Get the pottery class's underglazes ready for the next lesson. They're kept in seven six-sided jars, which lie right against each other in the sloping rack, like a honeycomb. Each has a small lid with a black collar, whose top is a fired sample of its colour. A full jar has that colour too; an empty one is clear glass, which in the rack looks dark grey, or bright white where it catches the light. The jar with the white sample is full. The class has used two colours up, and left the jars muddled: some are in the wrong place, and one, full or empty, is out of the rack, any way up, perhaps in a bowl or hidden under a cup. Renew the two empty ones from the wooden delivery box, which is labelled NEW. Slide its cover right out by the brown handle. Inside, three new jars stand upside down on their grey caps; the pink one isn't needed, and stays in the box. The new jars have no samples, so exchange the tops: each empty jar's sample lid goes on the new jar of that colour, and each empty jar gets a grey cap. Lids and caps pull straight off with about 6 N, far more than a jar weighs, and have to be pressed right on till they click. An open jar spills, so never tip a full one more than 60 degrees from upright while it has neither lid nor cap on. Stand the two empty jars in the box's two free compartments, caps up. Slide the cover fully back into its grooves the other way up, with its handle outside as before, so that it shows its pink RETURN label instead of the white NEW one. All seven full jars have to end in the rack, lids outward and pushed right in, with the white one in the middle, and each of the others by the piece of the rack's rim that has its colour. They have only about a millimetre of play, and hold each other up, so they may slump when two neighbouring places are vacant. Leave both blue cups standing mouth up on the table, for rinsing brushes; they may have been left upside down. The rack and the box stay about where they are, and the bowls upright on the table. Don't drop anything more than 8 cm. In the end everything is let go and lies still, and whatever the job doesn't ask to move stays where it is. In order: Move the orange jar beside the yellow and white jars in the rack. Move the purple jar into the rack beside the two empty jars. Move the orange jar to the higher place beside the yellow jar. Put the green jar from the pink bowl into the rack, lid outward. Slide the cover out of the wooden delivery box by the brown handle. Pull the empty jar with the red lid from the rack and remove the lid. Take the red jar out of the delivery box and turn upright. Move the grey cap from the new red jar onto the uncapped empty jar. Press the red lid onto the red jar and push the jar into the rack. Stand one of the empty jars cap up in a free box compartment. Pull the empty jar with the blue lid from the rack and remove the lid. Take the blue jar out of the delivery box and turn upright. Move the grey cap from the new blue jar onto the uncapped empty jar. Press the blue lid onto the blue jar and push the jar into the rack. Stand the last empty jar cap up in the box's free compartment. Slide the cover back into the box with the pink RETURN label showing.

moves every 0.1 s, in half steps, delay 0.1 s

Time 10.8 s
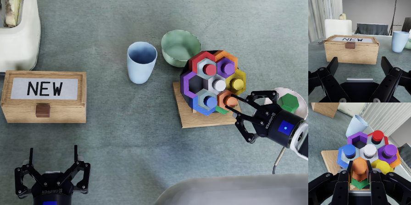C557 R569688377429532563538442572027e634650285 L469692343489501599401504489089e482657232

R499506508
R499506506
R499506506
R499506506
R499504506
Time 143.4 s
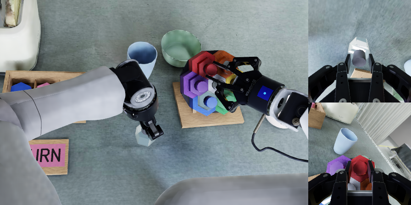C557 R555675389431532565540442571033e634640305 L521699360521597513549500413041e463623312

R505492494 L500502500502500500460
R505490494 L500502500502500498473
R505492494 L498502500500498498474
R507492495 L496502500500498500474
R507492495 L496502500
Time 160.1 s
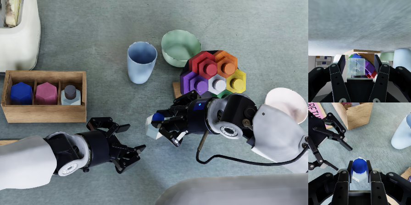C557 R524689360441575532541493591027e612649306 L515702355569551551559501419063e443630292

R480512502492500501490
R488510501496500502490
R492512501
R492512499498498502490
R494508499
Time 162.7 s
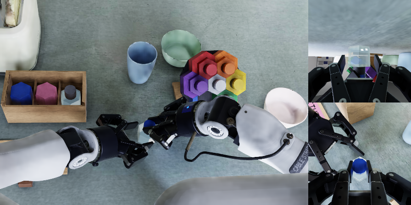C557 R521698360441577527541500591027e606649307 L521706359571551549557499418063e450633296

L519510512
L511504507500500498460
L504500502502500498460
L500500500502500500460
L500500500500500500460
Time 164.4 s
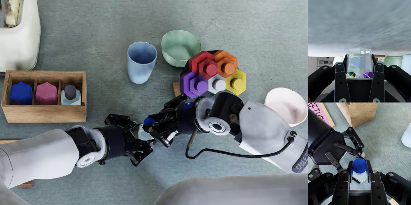C557 R520693359442577526540500592027e607649308 L524708361571550548557499418047e454634298

R501482506
R501484506
R499482506
R500482504
R500486504
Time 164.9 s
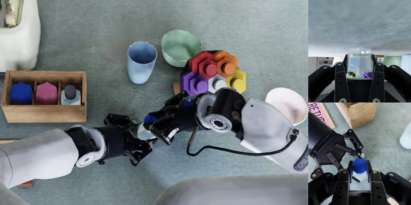C557 R520691359442577526540500592027e607648308 L524708361571551549557499418047e454634298

R501492506
R501494506
R501494506
R502494504
R502494504
R500496504
hold
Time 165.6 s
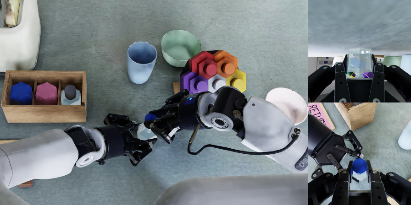C557 R520690360441577526540500591027e607648308 L524708361571551549557499418047e454634298

hold
hold
hold
R519484496500504500490 L500500500500500500518
R539466490500510500490 L500500500500500500518
R560476486502516500490 L489488493500500500515
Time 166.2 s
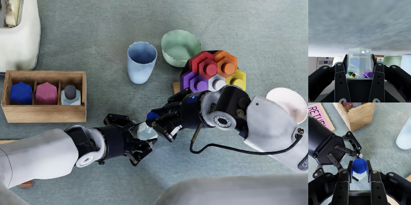C557 R523687360442576528542500591027e609648307 L524708361571551549557499418054e453634297

R568490483502520500490 L477476485
R560500484500516498490 L475476487
R541528488500512500490 L475474487
R533556491502512500490 L473472485
R531572489500512498490 L469470485
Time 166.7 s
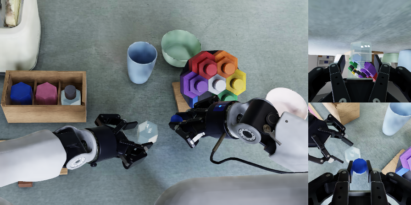C557 R536687357445575537555498584027e619650300 L519703357571551548557499418063e447630295

R523574488498510498490 L469468489497504512493
R515576492498508500490 L469466491493506523493
R507552493 L480472500498504516495
R501536492 L481470506498506520500
R496532496 L477468508493508531500
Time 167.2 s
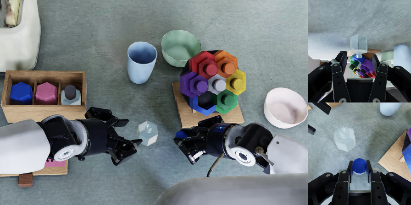C557 R540702357448575541560498580027e620653294 L512696354566561544554502416057e439622294

R497534494 L474456521492510533500e490460519
R497530494 L473460525493510531500e496464522
R496516496500500500515e489508491 L469462529495510532500
R496506496500500500515e491506491 L465462528492510533500
R496478498498500500513 L459466530492510533500
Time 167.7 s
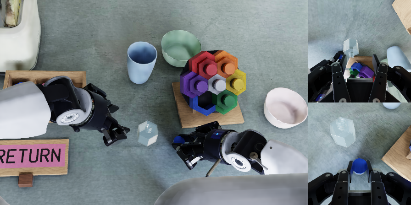C557 R540708356449575541560498580033e619654293 L504689358547582533545510411057e437612299

R498454498 L452468533492512533500
R500448502 L442474532493510531500
R502460502 L438474534495510532500
R500476500 L455484523496506522500e507490511
R500490502 L455486521496506518500e505496507
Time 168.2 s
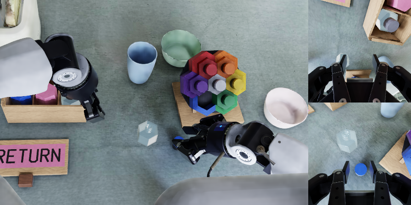C557 R540699356449576540560498580041e620653293 L490682364523594523533514407057e440603306

L442492518494506521500
L442488520496506522500
L444490520496506522500
L436494519495506524500
L432494519495506524500
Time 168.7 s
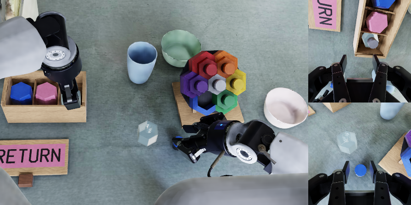C557 R540698356448576540560498580041e620653293 L475680368506598517526515405057e441600309

L432496519494506521500
L430498519493508523500
L432500519493508523500
L434506517493506523500
L438510515495506524500
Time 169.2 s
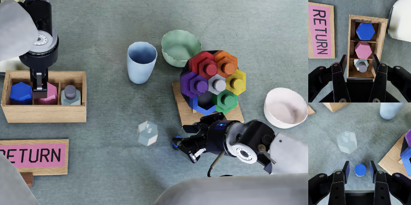C557 R540698356449576540560498580041e620653293 L456680372486598511517514402057e445599312

L451510511496506520500
L471508507497504512500
L479514506495504512500
L481518504495504513500e532502520
L487520505495504513500e532500520
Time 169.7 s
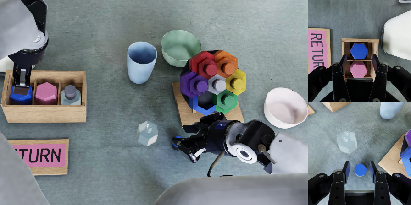C557 R540698356449576540560498580041e620653293 L445683374472596508511512401057e450600315

L487512509497504512500
L491508505499504508500
L496510500
L502512500
L502512502e519498510
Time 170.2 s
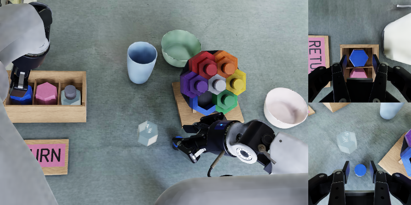C557 R540698356449576540560498580041e620653293 L443686375465593508508511401057e455601318

L502512502e521498512
L499506506500502504500
L502508504
L502506500
hold
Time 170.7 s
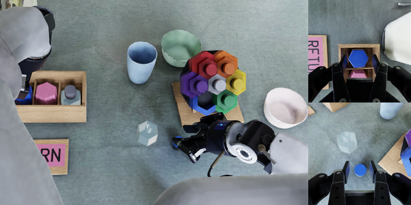C557 R540698356449576540560498580041e620653293 L443689376465593507508511401057e458602319

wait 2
L502502500
L502504500502500500500
L502504500504498500500
L500504500504498500500
L500504500504498500500
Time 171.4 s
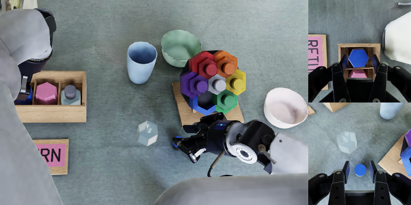C557 R540698356449576540560498580041e620653293 L443689376464593509508512401057e458602319

L500506500
L500510500e506496505
L500512502e512498505
L499508506
L501506506
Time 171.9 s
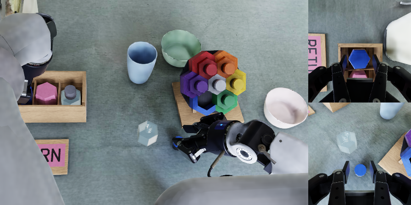C557 R540698356449576540560498580041e620653293 L443691376464593509509513401057e459603320

L502510502
L502512500
L500512500
L500508502
L500510502
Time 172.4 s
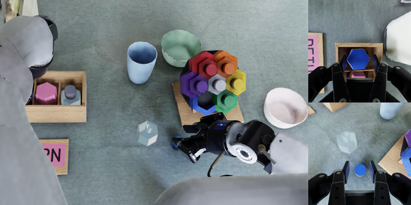C557 R540698356449576540560498580041e620653293 L443694376464593510509514401057e461605320

L502512502
L502514500e512504503
L502510500e508500503
L500506504
L500508504
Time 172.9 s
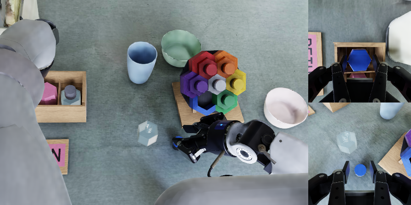C557 R540698356449576540560498580041e620653293 L443696377464593509509513401057e464607320

L500512500
L500510500
L502506500
hold
hold
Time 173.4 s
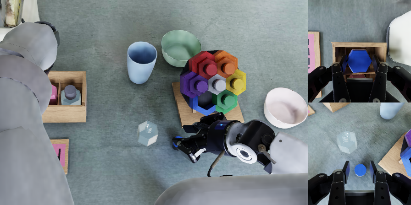C557 R540698356449576540560498580041e620653293 L443698377464593510509514401057e466609320

hold
hold
R496476502497498506500 L500500502502500500460
R489452505497496512500 L500500502502500500460
R482418514494492519500 L500476498502500500460
R480402514491488523500 L501454494502500500460
